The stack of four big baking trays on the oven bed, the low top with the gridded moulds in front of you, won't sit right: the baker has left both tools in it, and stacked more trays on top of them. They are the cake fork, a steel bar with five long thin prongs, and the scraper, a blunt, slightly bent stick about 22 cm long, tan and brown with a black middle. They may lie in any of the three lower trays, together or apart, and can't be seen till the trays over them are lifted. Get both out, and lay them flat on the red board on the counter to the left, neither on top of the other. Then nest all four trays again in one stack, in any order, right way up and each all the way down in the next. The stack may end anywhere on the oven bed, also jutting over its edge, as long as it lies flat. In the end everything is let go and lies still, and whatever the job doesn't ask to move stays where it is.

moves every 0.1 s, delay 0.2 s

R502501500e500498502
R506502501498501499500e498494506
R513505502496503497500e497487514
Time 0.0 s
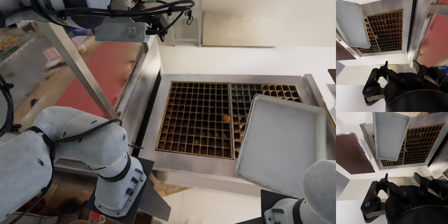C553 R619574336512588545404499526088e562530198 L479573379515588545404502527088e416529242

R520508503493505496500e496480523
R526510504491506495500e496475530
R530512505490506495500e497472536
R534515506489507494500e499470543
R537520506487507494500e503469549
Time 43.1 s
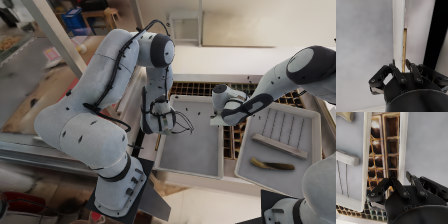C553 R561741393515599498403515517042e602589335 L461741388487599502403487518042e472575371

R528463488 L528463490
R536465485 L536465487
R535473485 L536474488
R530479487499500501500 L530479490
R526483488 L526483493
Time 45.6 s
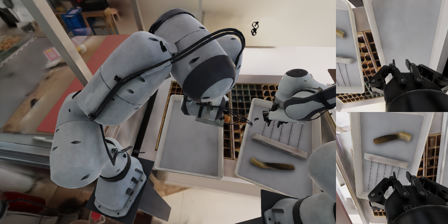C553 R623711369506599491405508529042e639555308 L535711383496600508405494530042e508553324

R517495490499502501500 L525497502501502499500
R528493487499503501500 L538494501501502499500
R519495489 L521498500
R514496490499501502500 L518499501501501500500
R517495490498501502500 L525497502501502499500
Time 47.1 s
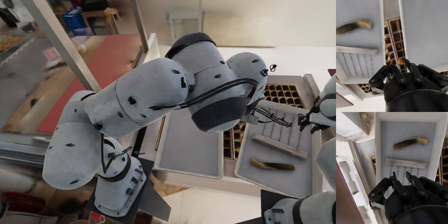C553 R655706355497599486408503538042e650552289 L577706383503599512408498539042e515564314

R510497493499501502500 L515499502501501500500
R510497495 L516498502
R516496493499501502500 L521497501501501499500
R512497493 L516499502
R507498495499501502500 L510500503
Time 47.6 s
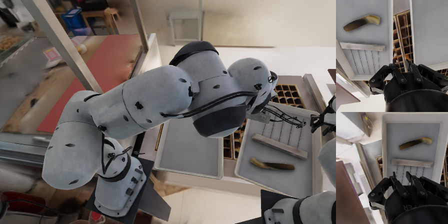C553 R666704350495599485409501541042e653552284 L589704383505599513409499541042e516569314

R505498497 L508499502
R505498498 L507499502
R504498497 L506499502500501500500
R504499497 L506500502
R504499497 L506499502e501506498
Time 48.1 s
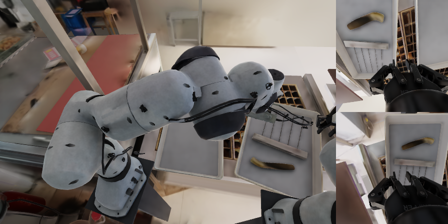C553 R670703348494599485409501542042e654552282 L595703383506599514409500542042e516572314

R505499497499501501500 L506499502
R502499498 L504500501
hold
R498499500 L498501502
L499500502
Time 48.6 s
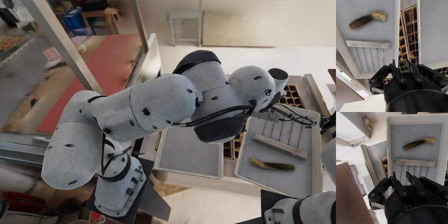C553 R672703347493599484410501543042e654553281 L598703383506599513410500543042e517575313

L499500502
hold
hold
hold
hold
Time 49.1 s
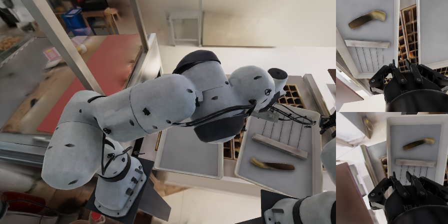C553 R672703347493598484410500543042e654553281 L598703383506599514409500543042e517575313

R503506501 L498506496
R506511502501500498500 L496511493500500501500
R512523505502500496500 L492522487499500503500
R515530507503499495500 L491527484499500505500
R513526507502499496500 L493523486499500504500
R514525507502500495500 L493522487499500504500
R516526507502500494500 L491523486499500505500
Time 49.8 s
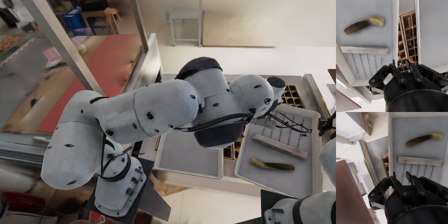C553 R676712349496599487409502542042e656559283 L594712377501599512410496543042e517580312

R516531507502500494500 L490528484499500505500
R516533507503500495500 L492529483499500504500
R517529508503500494500 L491528483498500505500
R516528507503500494500 L491525485498500505500
R513528507502500495500 L494524488499500504500
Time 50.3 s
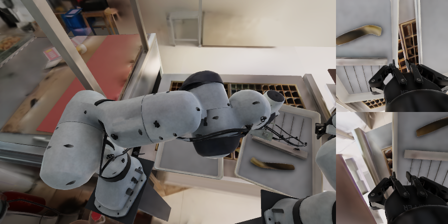C553 R683725352505599491410508542042e657571289 L589726369493599509410490543042e517588310

R511524506501500496500 L495521491
R509520504 L496518493500500502500
R507514504501499498500 L497513495
R505512503 L500511497500500502500
R503511501 L500509499
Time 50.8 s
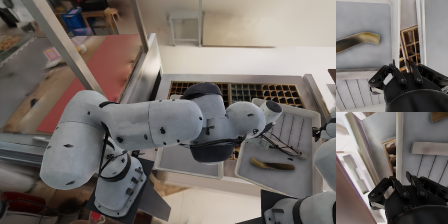C553 R688737354510599493410512543042e656582292 L586737363488599507411486543042e516597310

R502511501 L500509501
R502509502 L500508502e498505509
R502508502 L500507500e498504509
R502505501 L501504501
R502506501 L500504501
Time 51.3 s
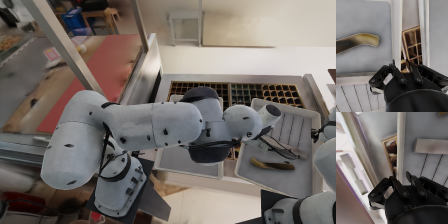C553 R689742354511599494410512542042e656587293 L585742362486599507411485543042e515602311

R501507501 L501506499
R500506501 L501505500
R501503502501500499460 L501502501500500500460
R502500501501500498460 L501499502500500500460
R502500500500500499461 L500499501500500500461
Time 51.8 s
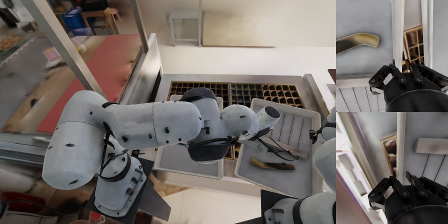C553 R689744354511599494410512542041e655590293 L585744362486599506411485543041e515604313

R500500500500500499471 L500500500500500500471
R497501502500500500481 L500500500500500500481
R496501503500499500485 L499500501500500500485
R496501503500500500485 L499500501500500500485
R496501502500500500485 L500500500500500500485
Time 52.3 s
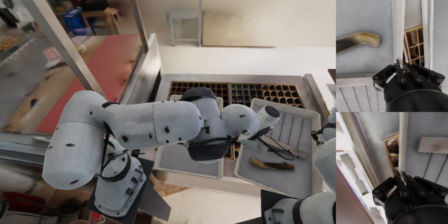C553 R690744354512599494411513543015e655589293 L585744362487599506411485543016e514604313

R497501502 L500500500
R497501501
R497501501
R497501501
R497501501
R497501501
R497501501
R497501501
R497501501
R497501501
R497501501
R497501501
R497501501
R497501501
R497501501
R497501501
R497501501
R497495501 L500494500
R497490501 L500489500
R496476502 L499475500
R497463503 L500462501
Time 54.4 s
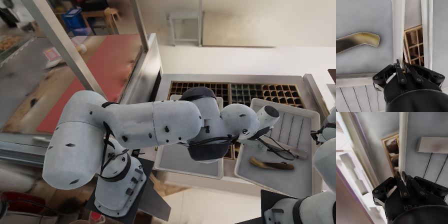C553 R689744354512599494411513543015e655588294 L585744362487599506411485543016e515602313

R488458506500499500490 L491457502
R479461507 L482459502500499500490
R468475511500498500490 L472474503
R466484512 L470483503500498500490
R469490511500498500490 L473490504
